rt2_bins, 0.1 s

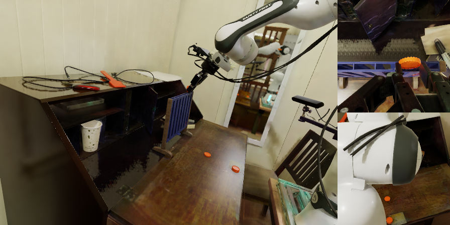R 566 -260 271, 49 -3 -87, -5 -100 0, 30. Camera 344 588 430, 33 -89 -33, -90 -39 16

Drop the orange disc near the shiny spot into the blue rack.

0 130 128 128 128 128 128 255
